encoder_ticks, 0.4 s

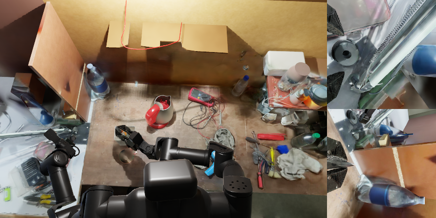R joints -38 -14 85 -91 -45 8 -30, 399 242 194, 60 72 -34, 76 -65 -2, 13. L joints 8 31 25 -91 70 52 44, 366 568 63, 35 35 -87, 71 -70 0, 68. Camera 39 19 1462, 34 -2 -94, -4 -100 1
1614,1894,3018,1008,1533,2143,1712,13,2140,2403,2327,1013,2846,2642,2550,68

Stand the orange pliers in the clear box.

1623,1901,3023,1036,1543,2125,1723,0,2140,2403,2327,1013,2846,2642,2550,68
